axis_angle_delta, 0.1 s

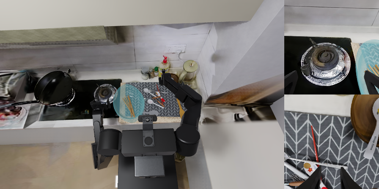R 594 -174 99, 20 1 -98, 5 -100 0, 27. L 401 347 199, 93 1 -37, 2 -100 3, 99. Camera -171 23 1298, 48 0 -88, -3 -100 -2

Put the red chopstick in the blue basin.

right position: -0.2 3.1 -0.1; rotation: 0.01 -0.08 1.00 6.3; gripper: 2.8
left position: 0.0 0.0 0.0
